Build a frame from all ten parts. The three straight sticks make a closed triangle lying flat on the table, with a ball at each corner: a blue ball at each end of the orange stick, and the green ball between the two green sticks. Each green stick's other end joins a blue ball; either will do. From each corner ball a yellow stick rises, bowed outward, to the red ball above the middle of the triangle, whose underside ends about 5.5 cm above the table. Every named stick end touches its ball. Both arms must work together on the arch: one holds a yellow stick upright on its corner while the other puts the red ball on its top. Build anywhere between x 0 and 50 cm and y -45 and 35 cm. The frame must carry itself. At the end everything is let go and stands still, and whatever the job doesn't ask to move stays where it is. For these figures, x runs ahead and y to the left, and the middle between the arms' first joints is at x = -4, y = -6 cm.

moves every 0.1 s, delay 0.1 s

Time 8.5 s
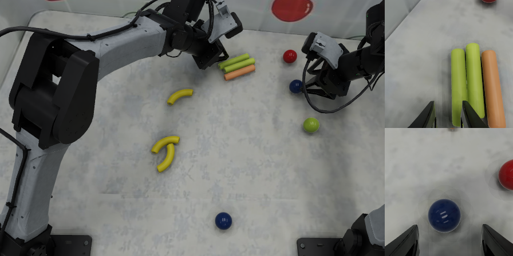C565 R565661355449584521541501591055 L518661376564571529541500409023

R491514502500486502500 L501513500499497501500
R492515501500491502500 L502517500498497502500
R493513501500494502500 L504519502498497502500
R494511502500496502500 L505516503498497502500
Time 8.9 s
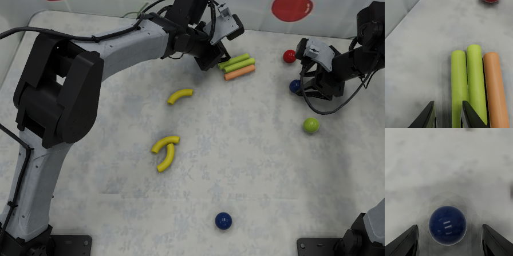C565 R563665355447584515529502596055 L519665376564572528541500409023

R496511502500497502500 L505508504499497501500
R497509502 L504507504499497501500
R497508502 L503509502499497501500
R497507501 L503510502499497501500
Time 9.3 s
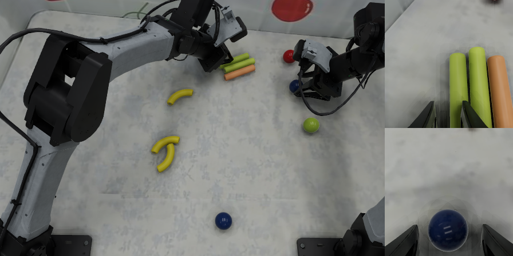C565 R563665355447583515528501596055 L522666378564571529541501409023

R497508500 L503511502498497502500
R497508500 L503513502498497502500
R498506500 L501513500497497503500
R499503501 L498513497497497503500
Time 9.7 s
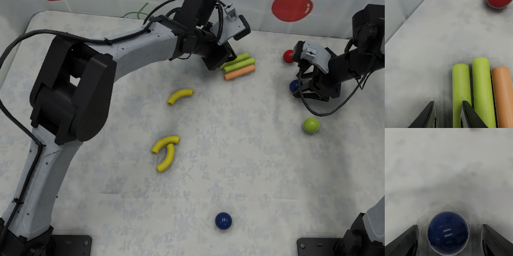C565 R562667355446583514528502596055 L524666380565570530541501409023

L496513496497497503500
L496513496496497503500
L495513496496497503500
L496513496497498503500
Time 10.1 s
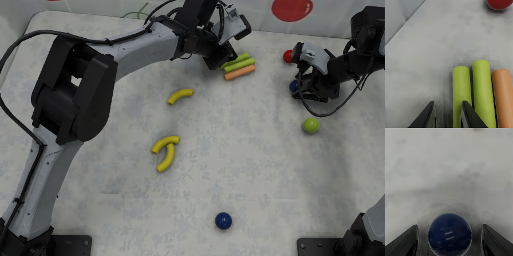C565 R562668355445583513527502596055 L524666380565569531542501409023

L496513496497498503500
L496512496497498503500
L496512496497499503500
L496512496497499503500
